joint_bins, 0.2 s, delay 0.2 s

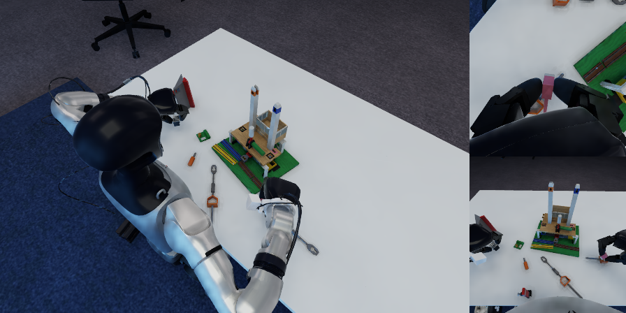R joints 27 -77 -16 -32 -2 -10 15, 210 -179 93, -7 33 -94, 75 63 17, 11, tips -12 75 127, -12 94 124, -49 43 59. L joints -9 97 -42 -15 23 -3 30, 269 252 64, 30 2 -95, 71 -68 21, 24, tips 7 66 126, 8 98 133, 46 40 57. Camera -106 -358 794, 43 39 -81, 67 -74 0

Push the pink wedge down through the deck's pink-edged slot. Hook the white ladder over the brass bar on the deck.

99 131 149 134 144 145 130 0 128 128 128 128 128 128 128 128 128 104 99 127 134 120 146 95 0 128 128 128 128 128 128 128 128 128
